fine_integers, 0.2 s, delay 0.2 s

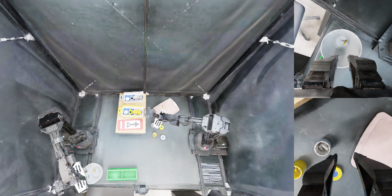R 164 -106 63, 22 19 -96, 88 -47 11, 27. L -226 350 173, 2 1 -100, 87 50 2, 19. Camera -164 1 1135, 44 -2 -90, 1 -100 3
16419,-10570,6296,-26135,-15987,-4487,2711,-22620,35002,17293,15636,27068,235,1920

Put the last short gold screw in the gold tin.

19372,-11360,6617,-24105,-20152,-3980,2778,-22617,35004,17286,15634,27068,237,2028
